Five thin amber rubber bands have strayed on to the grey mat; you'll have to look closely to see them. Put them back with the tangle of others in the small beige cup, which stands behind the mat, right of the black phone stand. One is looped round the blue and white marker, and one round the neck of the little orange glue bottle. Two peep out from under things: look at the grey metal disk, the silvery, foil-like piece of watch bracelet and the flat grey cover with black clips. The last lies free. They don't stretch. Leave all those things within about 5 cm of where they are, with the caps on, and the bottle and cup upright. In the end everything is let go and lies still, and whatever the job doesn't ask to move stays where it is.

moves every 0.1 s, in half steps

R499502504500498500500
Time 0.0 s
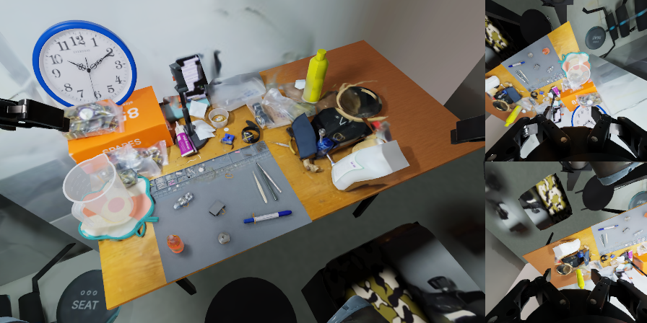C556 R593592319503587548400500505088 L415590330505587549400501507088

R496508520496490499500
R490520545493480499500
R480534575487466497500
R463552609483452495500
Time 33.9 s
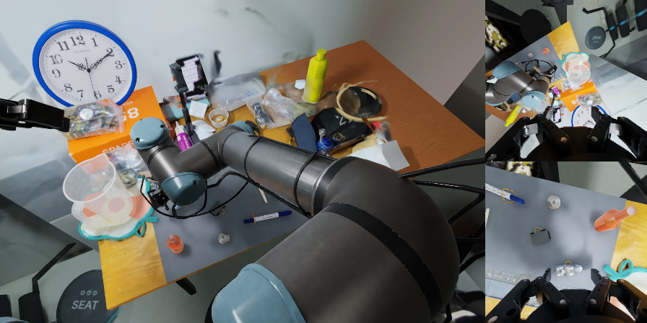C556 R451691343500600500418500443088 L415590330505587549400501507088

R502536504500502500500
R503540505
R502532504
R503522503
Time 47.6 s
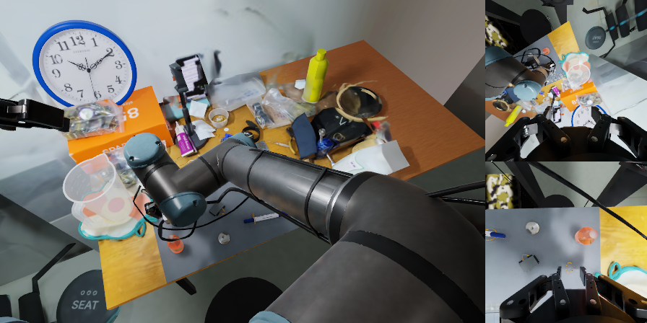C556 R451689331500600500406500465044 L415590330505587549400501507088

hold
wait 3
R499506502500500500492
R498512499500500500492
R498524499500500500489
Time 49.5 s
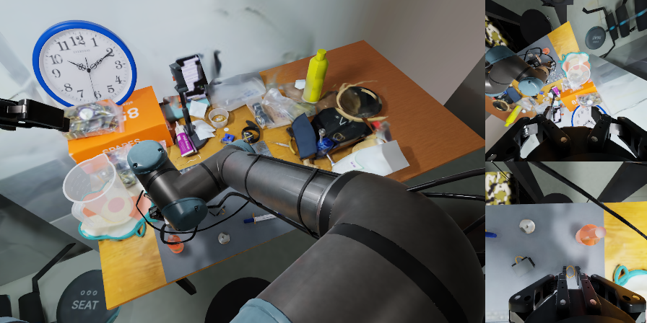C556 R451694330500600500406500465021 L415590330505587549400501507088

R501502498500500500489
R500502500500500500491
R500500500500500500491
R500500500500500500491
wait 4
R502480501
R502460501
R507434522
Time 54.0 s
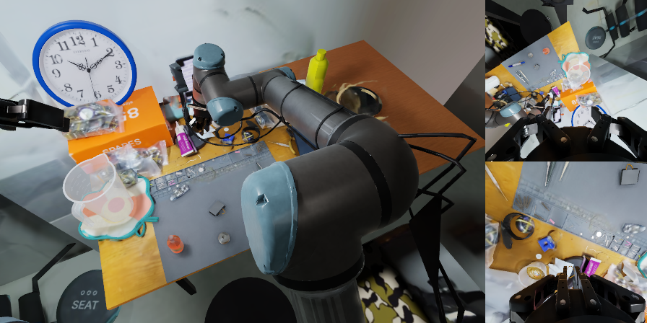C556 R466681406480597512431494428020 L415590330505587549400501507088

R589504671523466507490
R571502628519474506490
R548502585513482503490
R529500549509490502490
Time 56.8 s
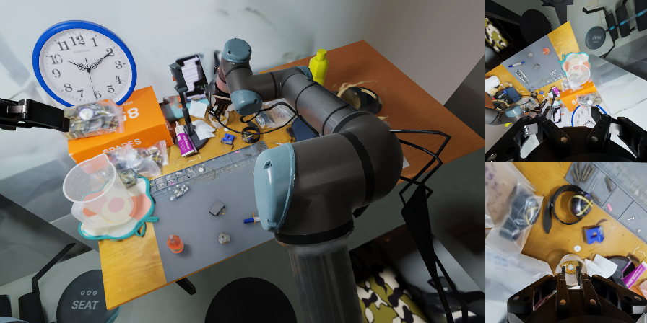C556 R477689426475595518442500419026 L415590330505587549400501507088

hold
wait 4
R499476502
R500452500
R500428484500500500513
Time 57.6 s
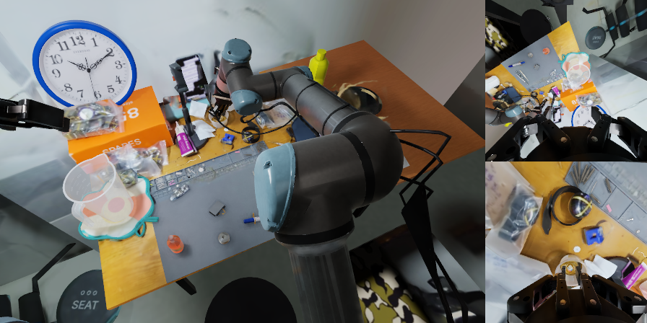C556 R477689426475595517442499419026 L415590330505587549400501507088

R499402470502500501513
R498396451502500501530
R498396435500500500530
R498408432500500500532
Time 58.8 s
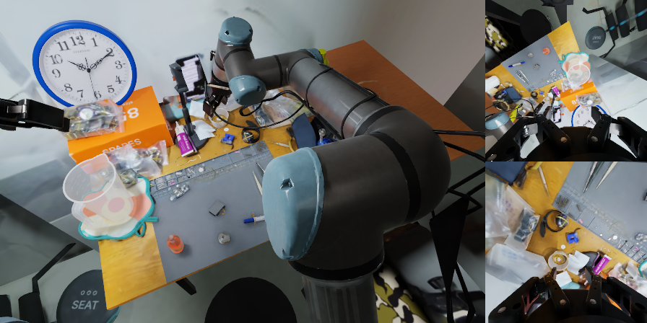C556 R477668414475595517441499419067 L415590330505587549400501507088

R498496499
hold
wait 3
R498504490
R490514460495500496500
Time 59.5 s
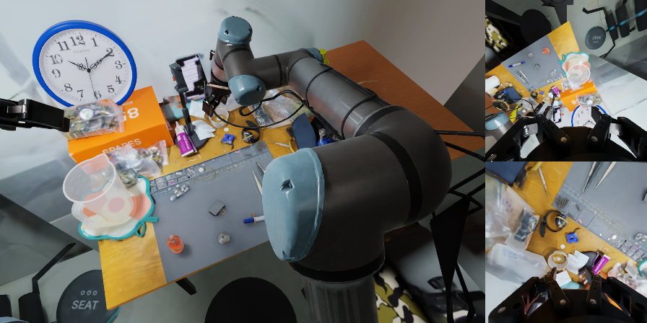C556 R477668413475595517441499419067 L415590330505587549400501507088

R480530411491502492500
R472544356488502487500
R468560299483504483500
R473572251482506479500
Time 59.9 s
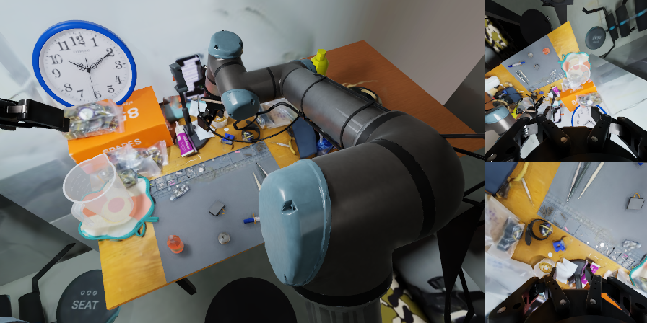C556 R474671402479597514441498419067 L415590330505587549400501507088

R482558296485504481500
R493564274483504480500
R506566259484504478500
R519570241484504476500
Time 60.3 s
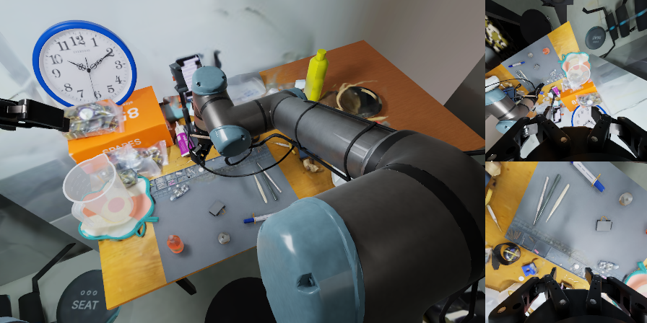C556 R472680370488599506439498421067 L415590330505587549400501507088

R520554295487504481500
R528550304490504481500
R530542329492502482500
R528534362493502486500
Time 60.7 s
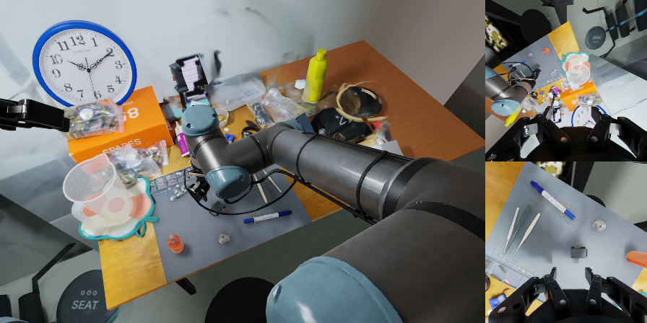C556 R475687345497600501438499422067 L415590330505587549400501507088

R520524404495502490500
R514514441
R508508470
R505504486
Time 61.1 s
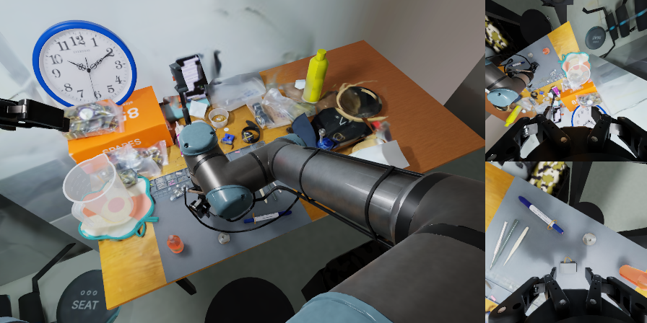C556 R477689336500600499437500422067 L415590330505587549400501507088

R501502493
hold
hold
hold
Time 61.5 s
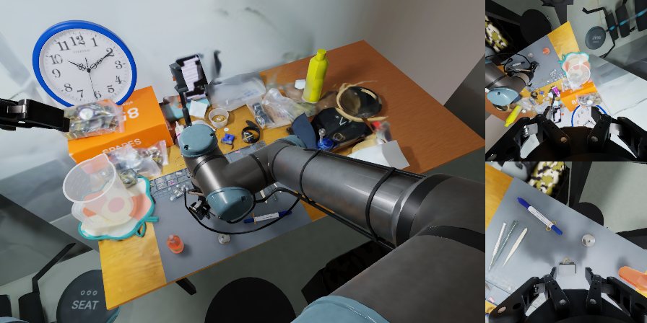C556 R477689335500600499437500422067 L415590330505587549400501507088

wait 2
R502506504500496500492
R503514508500492500493
R503526508500492500491
R505538507500492500490
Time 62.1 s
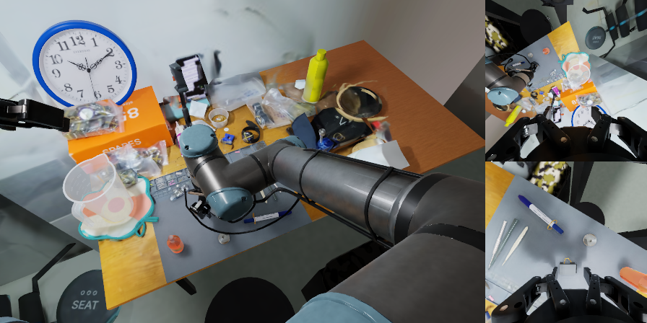C556 R477690336500600500439500421060 L415590330505587549400501507088

R503540505
R503534503
R503524503
R503516500
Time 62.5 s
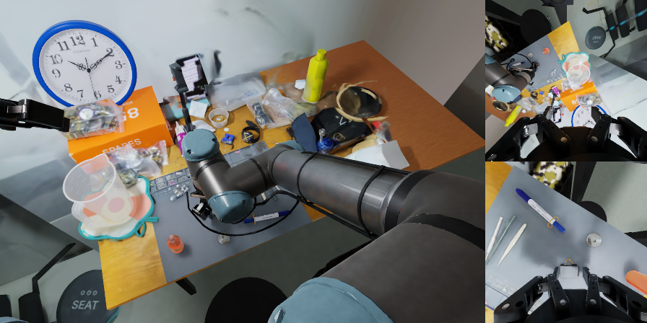C556 R477694336500600500440500420056 L415590330505587549400501507088

R503510500
R503506500500500500477
R503504500500500500477
R502502501500500500477
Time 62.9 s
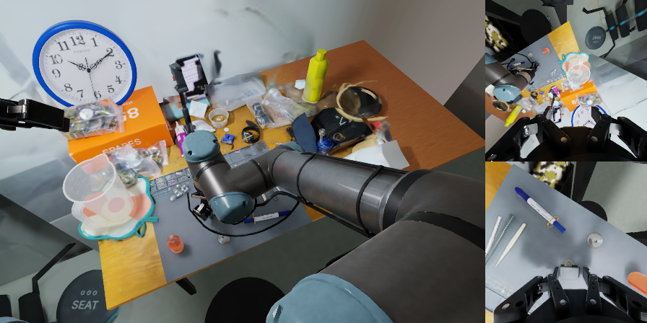C556 R477695336500600500440500420056 L415590330505587549400501507088

hold
R500500500500500500488
R500500500500500500490
R500500500500500500490
R500500500500500500490
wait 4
R485488508
R470478519
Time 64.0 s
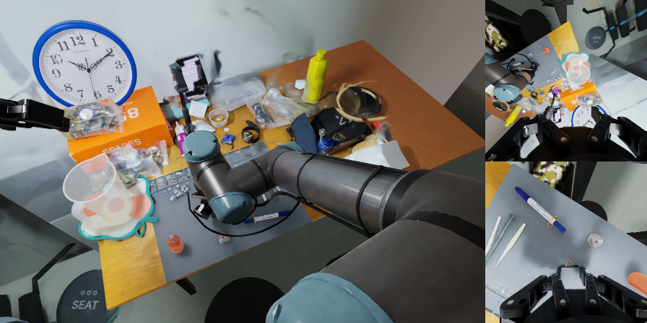C556 R478695337500600500440500420044 L415590330505587549400501507088

R462484525
R456492526
R458504527
R465510522
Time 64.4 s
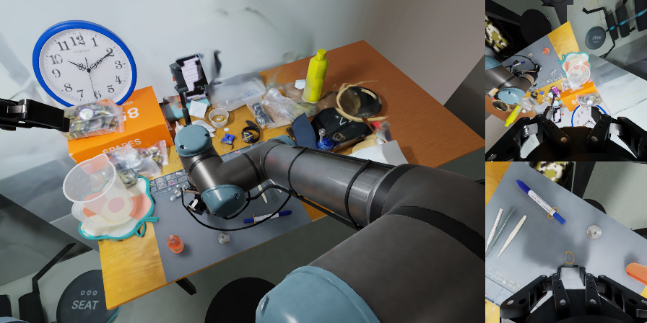C556 R473694340500600500440500420044 L415590330505587549400501507088

R474508515
R484504510
R490500505500500500514
R493498502500500500509
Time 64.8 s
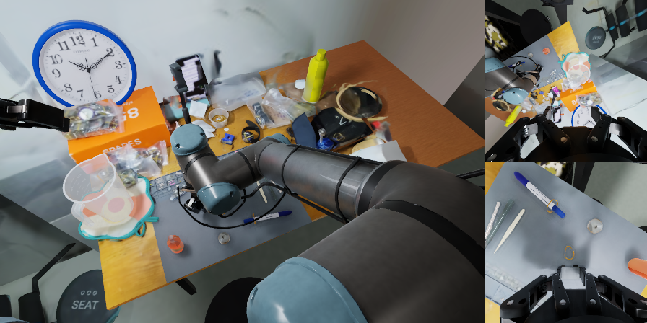C556 R471695341500600500440500420044 L415590330505587549400501507088

R496498502500500500509
R496498502500500500509
R497498500500500500505
hold
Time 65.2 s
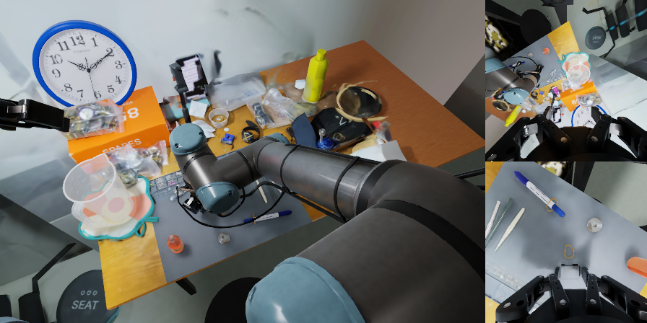C556 R470695341500600500440500420052 L415590330505587549400501507088

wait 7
R507480495
R512462492
R533438481500500500494
R552420468500500500494
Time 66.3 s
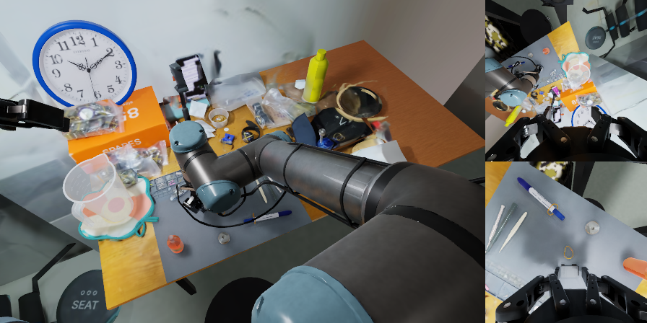C556 R472691340500600500440500420052 L415590330505587549400501507088

R558418463500500500491
R560420462500500500491
R545442470500500500495
R530462481
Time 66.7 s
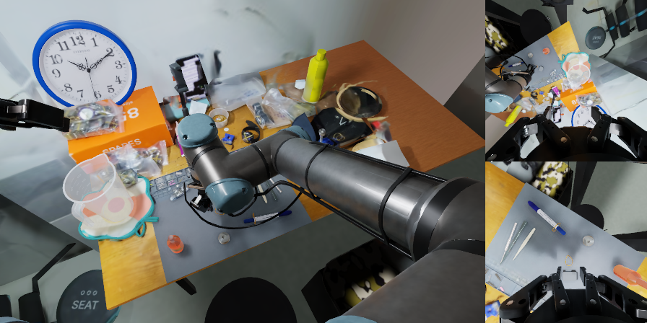C556 R478682336500600500440500420044 L415590330505587549400501507088

R518480489
R508490494
R504496498
hold
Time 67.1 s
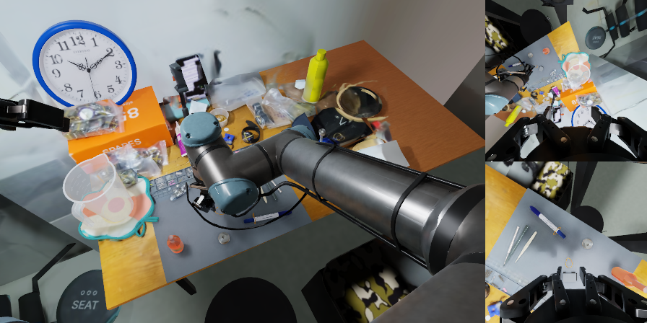C556 R480680335500600500440500420043 L415590330505587549400501507088

hold
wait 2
R500512500500500500495
R500524500500500500495
R498536499500500500495
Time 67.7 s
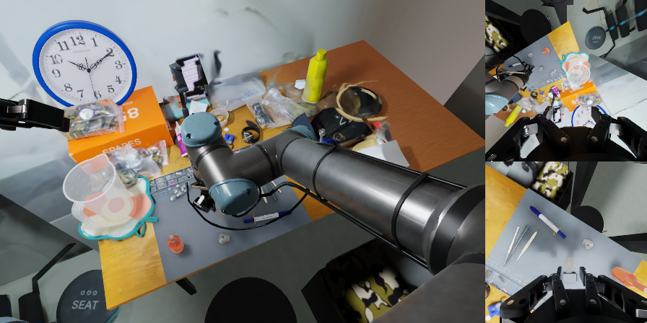C556 R480681335500600500440500420042 L415590330505587549400501507088

R500546497
R500546497
R500548497
R500548497
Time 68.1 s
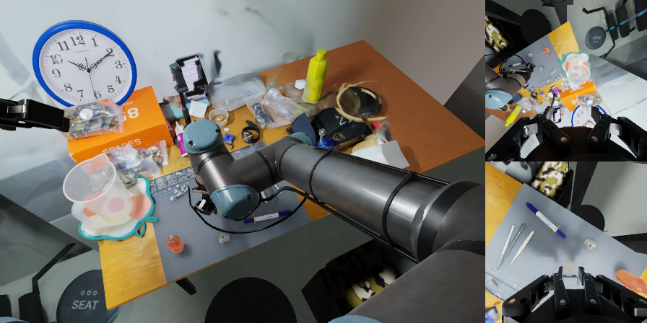C556 R480685335500600500440500420038 L415590330505587549400501507088

R500550500
R500552500
R500550500
R498540499
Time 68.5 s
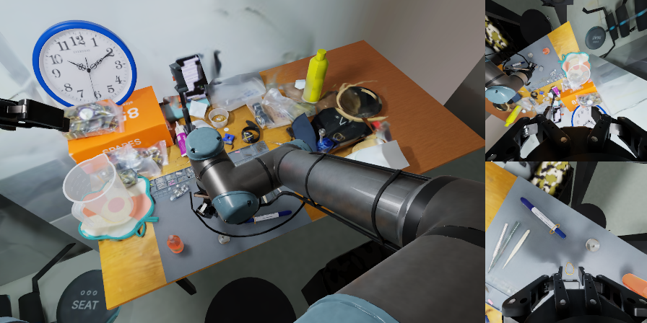C556 R480691335500600500440500420038 L415590330505587549400501507088

R498532499
R498522499
R498514499
R500510500
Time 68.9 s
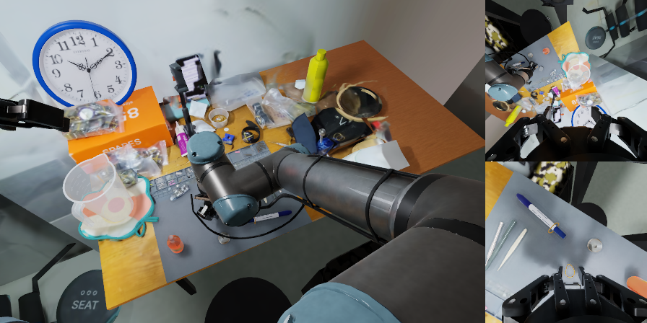C556 R480694335500600500440500420038 L415590330505587549400501507088

R500506500
R500504500500500500474
R500502500500500500474
R500500500500500500474
